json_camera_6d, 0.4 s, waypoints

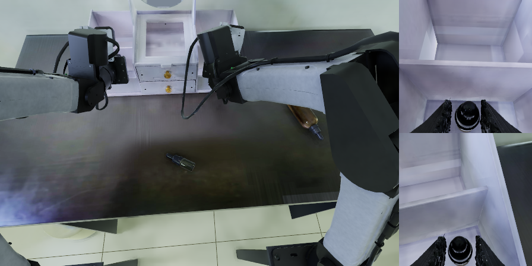R 72 -203 643, 13 -49 86, 98 18 -4, 27. L -235 -191 629, -9 -49 87, 100 -6 7, 27. Camera 567, 5 -44 -90
{"right": {"position": [0.072, -0.203, 0.643], "rotation": [0.138, -0.852, -0.504, 0.982, 0.183, -0.040], "gripper": 0.027}, "left": {"position": [-0.235, -0.191, 0.629], "rotation": [-0.015, -0.868, -0.496, 0.996, -0.060, 0.073], "gripper": 0.027}}

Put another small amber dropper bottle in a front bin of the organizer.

{"right": {"position": [0.074, -0.195, 0.624], "rotation": [0.129, -0.867, -0.482, 0.981, 0.182, -0.064], "gripper": 0.028}, "left": {"position": [-0.236, -0.179, 0.608], "rotation": [-0.013, -0.885, -0.466, 0.994, -0.061, 0.089], "gripper": 0.028}}
